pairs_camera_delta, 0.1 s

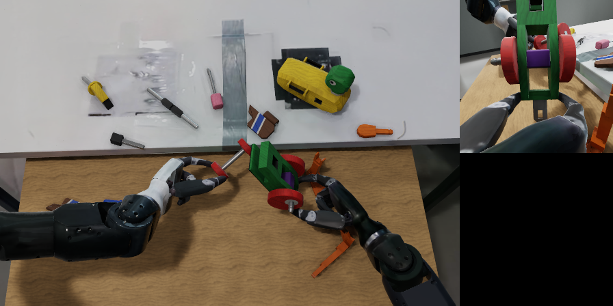R 124 85 952, -97 -1 23, 14 -83 54, 52, tips 0 96 172, 1 164 187, -13 98 116, -31 103 119, -51 105 116. L -24 37 927, 91 -29 28, -40 -50 77, 38, tips 36 88 175, 37 143 185, 37 94 119, 53 96 115, 70 102 111. Camera 905, 0 -42 -91

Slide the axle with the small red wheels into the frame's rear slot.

R: position x=+0 y=+0 z=+0 rotation rx=-0.1 ry=+0.1 rz=+0.0 grip=-50 thumb thumb_x=+0 thumb_y=+0 thumb_z=+0 index index_x=+0 index_y=+0 index_z=+0 | L: position x=-2 y=+1 z=+0 rotation rx=-0.2 ry=+0.1 rz=-0.2 grip=-38 thumb thumb_x=+0 thumb_y=-1 thumb_z=+0 index index_x=+0 index_y=+1 index_z=+0 little little_x=+0 little_y=+0 little_z=+0
